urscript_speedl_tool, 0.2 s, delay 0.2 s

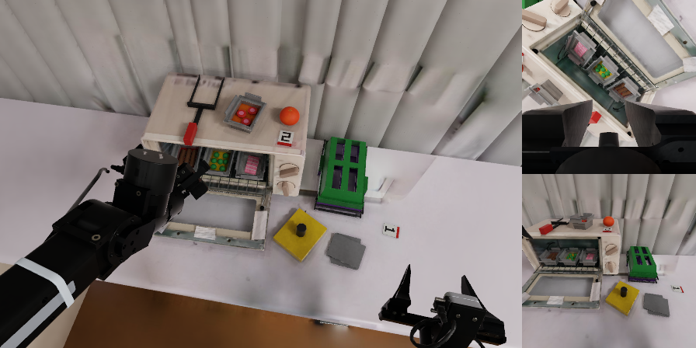R 284 569 159, 22 7 97, -97 3 22, 84. L -140 556 322, 13 72 69, -77 50 -38, 39. Camera 793, 0 84 53, 100 0 0

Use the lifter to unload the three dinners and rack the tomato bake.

speedl(in_tool([0.000, 0.000, 0.000, 0.00, 0.00, 0.00]), a=5) # right
rq_move(0) # right
speedl(in_tool([-0.121, -0.049, 0.040, -0.15, 0.25, 0.68]), a=5) # left
rq_move(135) # left
